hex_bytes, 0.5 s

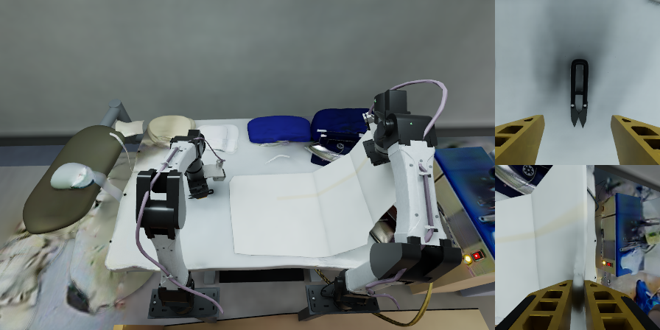R 384 574 427, 45 82 36, 87 -49 1, 9. L -182 832 472, 0 100 -1, 29 -1 -96, 59. Camera 887, -1 83 56, 100 1 0

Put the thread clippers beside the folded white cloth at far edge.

800800800800800800FFF7E98479D28197F78345CF
